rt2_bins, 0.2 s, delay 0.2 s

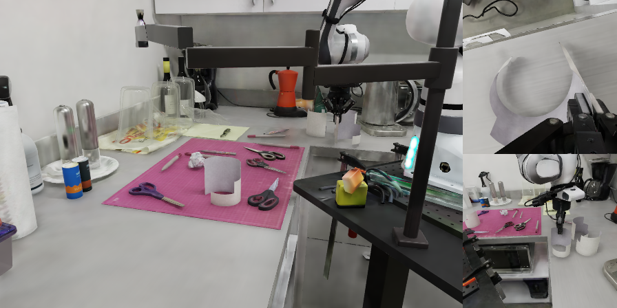R 524 -162 88, -2 -1 -100, 83 56 -2, 3. Camera -506 759 413, 86 -40 -33, -42 -91 0

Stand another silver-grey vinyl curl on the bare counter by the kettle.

0 128 128 128 128 128 128 255
